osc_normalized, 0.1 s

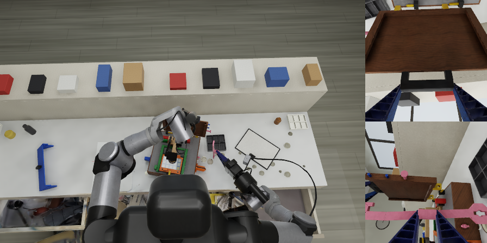R 381 -226 134, 85 51 -7, 0 -14 -99, 24. L 514 -65 295, 49 -11 -87, 22 98 0, 76. Camera -1 -26 1341, 42 -2 -91, -4 -100 1

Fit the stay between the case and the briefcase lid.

[-0.033, 0.074, -0.016, 0.053, -0.016, 0.012, 1.00, 0.000, 0.000, 0.000, 0.000, 0.000, 0.000, 0.33]
